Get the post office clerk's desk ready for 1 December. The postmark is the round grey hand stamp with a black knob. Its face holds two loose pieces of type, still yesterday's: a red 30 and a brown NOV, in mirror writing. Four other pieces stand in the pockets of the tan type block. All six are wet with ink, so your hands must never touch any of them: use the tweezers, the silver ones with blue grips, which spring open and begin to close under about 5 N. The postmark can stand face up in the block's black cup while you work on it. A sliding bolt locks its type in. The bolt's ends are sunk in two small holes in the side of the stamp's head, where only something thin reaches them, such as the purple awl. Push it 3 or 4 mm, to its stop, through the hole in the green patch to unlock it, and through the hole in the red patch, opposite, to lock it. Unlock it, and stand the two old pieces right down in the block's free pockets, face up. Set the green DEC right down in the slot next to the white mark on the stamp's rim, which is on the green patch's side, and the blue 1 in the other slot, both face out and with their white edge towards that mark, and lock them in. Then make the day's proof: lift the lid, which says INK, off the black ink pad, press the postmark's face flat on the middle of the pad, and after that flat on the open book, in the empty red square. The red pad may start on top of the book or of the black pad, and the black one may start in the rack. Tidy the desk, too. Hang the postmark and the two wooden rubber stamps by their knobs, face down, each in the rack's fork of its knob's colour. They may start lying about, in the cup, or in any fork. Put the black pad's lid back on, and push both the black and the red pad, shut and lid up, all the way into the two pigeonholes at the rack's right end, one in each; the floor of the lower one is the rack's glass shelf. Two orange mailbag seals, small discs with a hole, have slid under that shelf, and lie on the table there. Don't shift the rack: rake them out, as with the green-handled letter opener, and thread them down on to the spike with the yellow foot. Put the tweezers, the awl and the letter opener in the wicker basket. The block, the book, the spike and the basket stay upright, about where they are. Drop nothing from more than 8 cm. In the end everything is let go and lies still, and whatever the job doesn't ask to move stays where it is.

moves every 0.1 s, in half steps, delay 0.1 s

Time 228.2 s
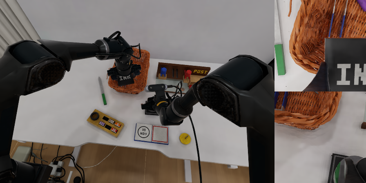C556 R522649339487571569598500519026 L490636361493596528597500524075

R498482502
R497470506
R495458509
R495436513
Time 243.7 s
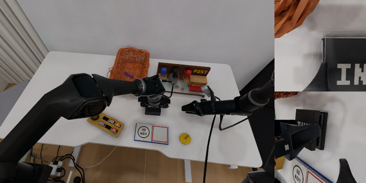C556 R559657329425562523565575512037 L525662336504597524600498492076

hold
L500502498
hold
L500506498
L498508498
L498510498500500502490
L500508498
L500506498
L502502500502500502490
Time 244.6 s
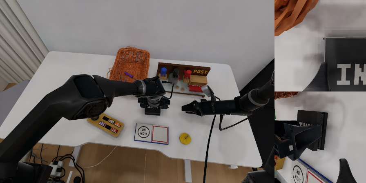C556 R559657329425562523565575512037 L524664336503597524600499492076

hold
hold
hold
hold
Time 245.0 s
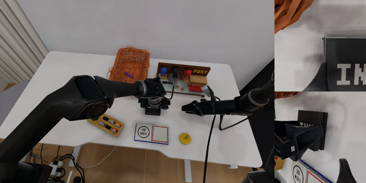C556 R559657329425562523565575512037 L525664336502597525600500492076

hold
L500502500
hold
hold
L500502498
L502502498
L500504500
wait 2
L500504500
L500504500
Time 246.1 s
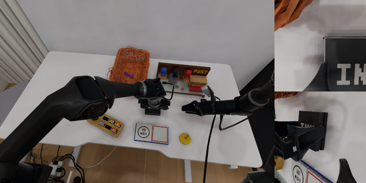C556 R559657329425562523565575512037 L524665336502597525600500492076

L500506500
L500506500
L500504500
L502504502
hold
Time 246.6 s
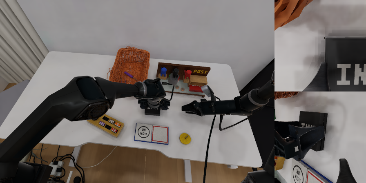C556 R559657329425562523565575512037 L524665336502597525600500492076

hold
hold
hold
L500504500498500500524
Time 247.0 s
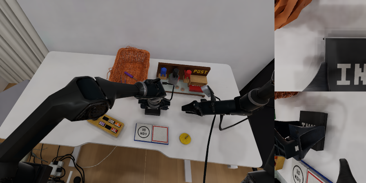C556 R559657329425562523565575512037 L524665336502597525600500492076

L500504500498500500524
L498502498498500500516
hold
hold
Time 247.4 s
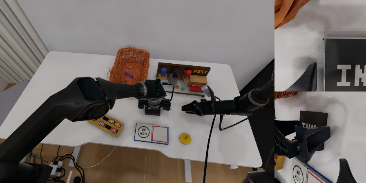C556 R559657329425562523565575512037 L525666336502597525600500492098

hold
hold
L498498502
hold
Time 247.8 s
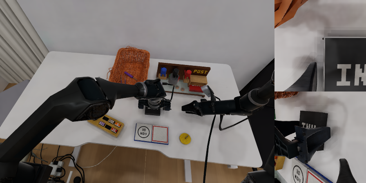C556 R559657329425562523565575512037 L524666336502597525600500492098

hold
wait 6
L499474494
L499450488
L497408492502498498500
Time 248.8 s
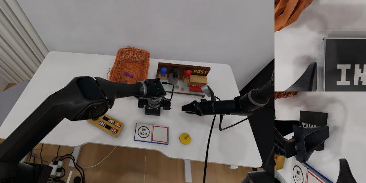C556 R559657329425562523565575512037 L524663336503597525600499492098

L498382498504498496500
L501364508505498493500
L502360516505498493500
R484486498497498490500 L501362528507496491500
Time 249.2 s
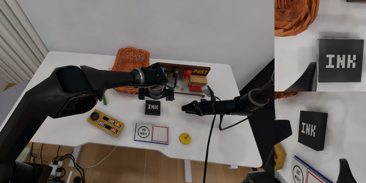C556 R559657329425562523565575512037 L525644338506596528600496494098

R467472496494496483500 L505362544511494487500
R441454477486500453500 L513394577517488476500
R424444453480504430500 L520426602524486467500
R431458446488518413500 L519464594523486469500
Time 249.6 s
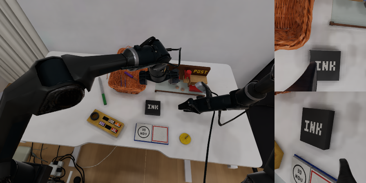C556 R550651326439578518580560510037 L528622348515592536599485498098

R452476451499532409500 L517484579519488474500
R456506483522538417540 L512494549512494484500
R468520504528538430540 L513504523507498493500
R470518518533530452540 L511506509
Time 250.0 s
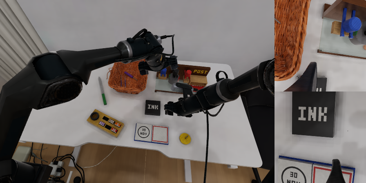C556 R540649320479595524598521501061 L528619358522588543597475502098

R443532531547526468529 L509506505
R405546550561518475516 L506506503
R401540548559512485505 L506504503
R420528536547508492500 L506504501
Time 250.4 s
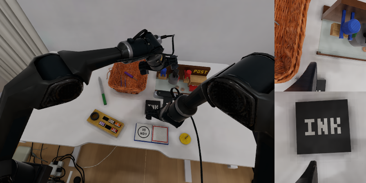C556 R527658324504587549600499492099 L529620358522587544597474502098

R460510523530506498500 L506504499
R486498518518504500500 L504502500
R498492514510504501500 L504500500
R498490514508502501500
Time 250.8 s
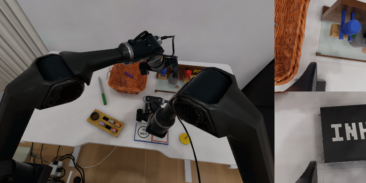C556 R523661325507582557599498490099 L529620359522587544597474502098

R495492513508500501500
R497492510506500501500
R497494508
R497496506
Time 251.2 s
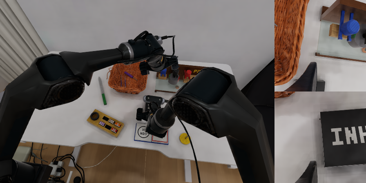C556 R523660326507580559599499489099 L529620359523587545597474502098

R498496504
hold
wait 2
R501520510
R501540522
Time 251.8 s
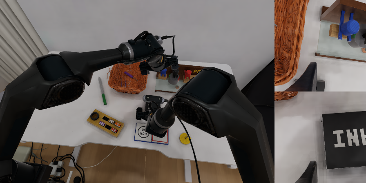C556 R522660327506580560600499490099 L529620359523587545597474502098

R503546524
R507542521
R508528515
R505520511
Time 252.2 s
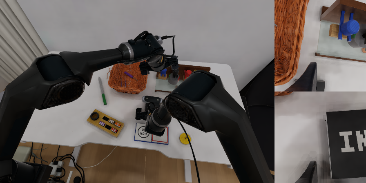C556 R522667330506580560600499491099 L529620359523587545597474502098

R505512507502502498484
R504506504502502498484
R506504501500502500491
R506502501
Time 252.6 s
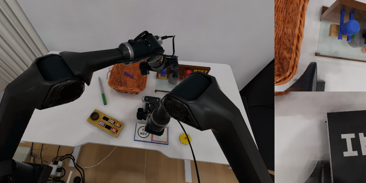C556 R522668331506579561600499491083 L529620359523587545597474502098

R506504501
R506504499
R504504500
R504502500500500498480
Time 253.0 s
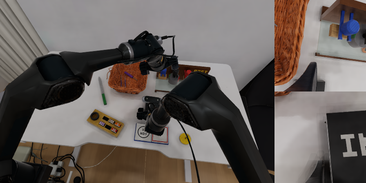C556 R522668331506579561600499490083 L529620359523587545597474502098

R502502500500500498480
R502502498498500500488
R502502498500500500488
R502502498500500500488
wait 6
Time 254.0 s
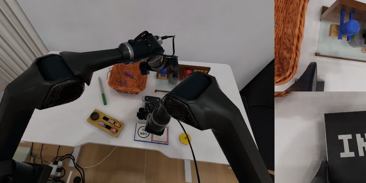C556 R522668332507579561600499490076 L529620359523587545597474502098

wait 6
R504478498
R504456500
R542430511
R576410529502502500490
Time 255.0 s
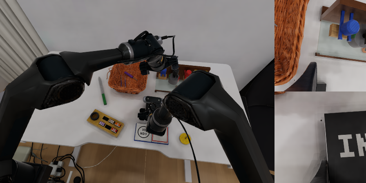C556 R524666330507580559600499490076 L529620359523587545597474502098

R614412545
R635424550504500500490
R643444554
R647458553506498501490
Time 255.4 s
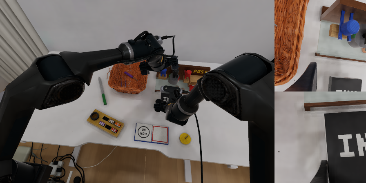C556 R548654337509581558599498487076 L529620359523587545597474502098

R645478553506500501490
R645490551506500499490
R624502548
R604510546506498499490
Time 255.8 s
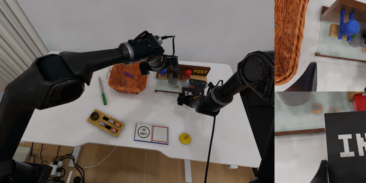C556 R570654342510581558599499485076 L529620359523587545597474502098

R566510547506496499490
R538510548506496499490
R517500538508496499490
R506490530508498499490
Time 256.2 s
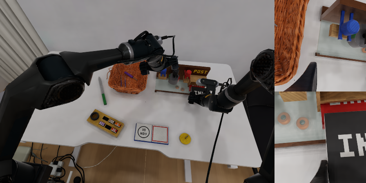C556 R582658346509581558599499485076 L529620359523587545597474502098

R503486522506498499490
R503486522506498499490
R503486522506500499490
R502486520506500499490
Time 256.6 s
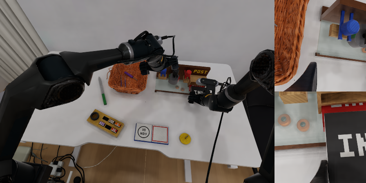C556 R582658347509581559599499486076 L529620359523587545597474502098

R502486518
R501490512
R501492508
R500494504
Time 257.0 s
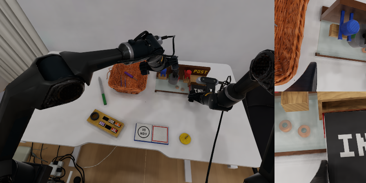C556 R582658349509580560599500486076 L529620359523587545597474502098

R500494504
R500494504
R500496502
hold
hold
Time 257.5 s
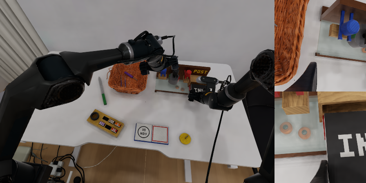C556 R582657349509579560599499486076 L529620359523587545597474502098

hold
R500498500
R500498502
R500498502502498498490
R502500504
R503500506
R503498510
R503500512
R503502512
R503504510
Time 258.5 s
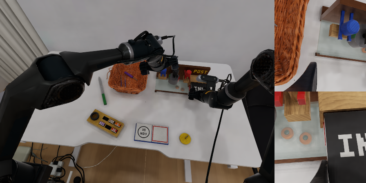C556 R582656351509578562599499486076 L529620359523587545597474502098

R503506508
R503506510
R505504511
R506502513
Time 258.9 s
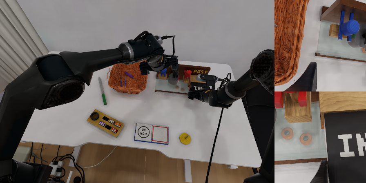C556 R582656351509579560599499487076 L529620359523587545597474502098

R506500513
R503500510
R503500508
R503500508
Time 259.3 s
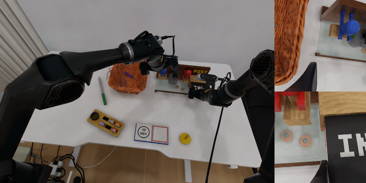C556 R582657352509579560599499487076 L529620359523587545597474502098

R503500508
R503500506
hold
hold
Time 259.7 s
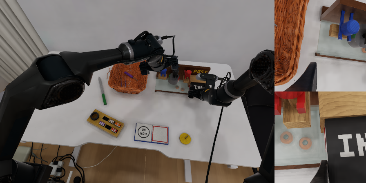C556 R582657353509579561599499487076 L529620359523587545597474502098

hold
R503500512
R505500522
R506500532
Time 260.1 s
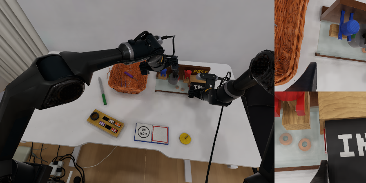C556 R583657355509579561599499487076 L529620359523587545597474502098

R504500536
R504500536
R504500536
R503500526500498500490
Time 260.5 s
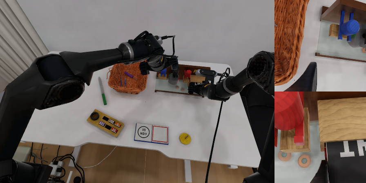C556 R584657361509578562599499487076 L529620359523587545597474502098

R502502518
R501502510
R501500508
R501500508
